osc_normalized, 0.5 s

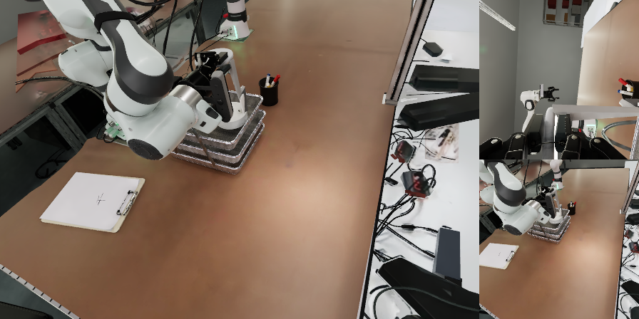R 496 20 386, 2 100 -2, 10 -3 -99, 13. Camera 874 -568 739, -37 57 -74, 90 43 -12

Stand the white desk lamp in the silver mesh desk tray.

[-0.014, -0.001, -0.098, 0.000, 0.000, 0.000, 1.00]
